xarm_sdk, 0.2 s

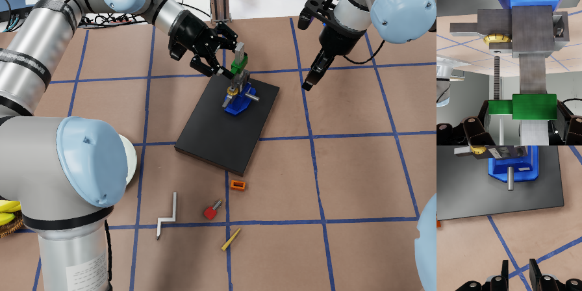R 616 -216 182, -14 28 -95, 84 -47 -26, 26. L 659 -43 202, -46 -80 -39, 86 -51 0, 66. Camera 171 -20 808, 41 4 -91, -2 -100 -5
right.set_servo_cartesian([616.2, -216.1, 181.8, -164.5, -9.4, 58.1])
right.set_gripper_position(246)
left.set_servo_cartesian([659.4, -43.0, 201.7, 179.6, 67.1, 59.3])
left.set_gripper_position(638)

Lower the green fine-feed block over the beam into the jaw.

right.set_servo_cartesian([616.3, -216.0, 181.7, -164.6, -9.4, 58.1])
right.set_gripper_position(243)
left.set_servo_cartesian([659.6, -43.0, 196.6, 180.0, 67.2, 59.6])
left.set_gripper_position(250)
